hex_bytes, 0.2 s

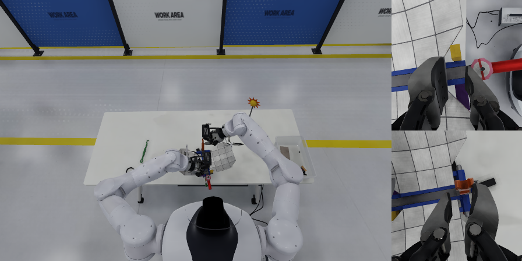R 29 1043 611, -70 71 -2, -2 1 100, 22. L 32 1123 473, 72 69 8, 4 7 -100, 19. Camera 1335, -2 84 55, 100 3 0

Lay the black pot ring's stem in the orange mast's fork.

7FE7C46FC80A8E08CACEF82579E6A38548167A3D5D
